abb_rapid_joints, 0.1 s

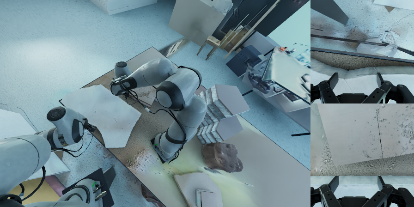R joints 3 19 10 -127 0 145 76, 531 -168 65, -3 4 -100, -90 -44 0, 90. L joints -35 -1 12 -159 -13 162 -128, 376 147 66, 5 -9 -99, 89 46 1, 89. Camera 65 -2 919, 26 -42 -87, -50 -83 25
T_ROB_R: MoveAbsJ [3.1,19.1,10.3,-127.0,0.0,145.1,76.3], vmax, fine, tool0;
T_ROB_R: g_MoveTo 89.6;
T_ROB_L: MoveAbsJ [-35.0,-1.3,12.4,-158.9,-13.2,162.3,-127.8], vmax, fine, tool0;
T_ROB_L: g_MoveTo 89.0;

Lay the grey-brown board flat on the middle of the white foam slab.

T_ROB_R: MoveAbsJ [3.0,16.8,10.8,-129.2,0.6,145.2,76.0], vmax, fine, tool0;
T_ROB_L: MoveAbsJ [-34.1,-5.6,12.1,-162.5,-8.9,161.1,-131.8], vmax, fine, tool0;
T_ROB_L: g_MoveTo 89.1;
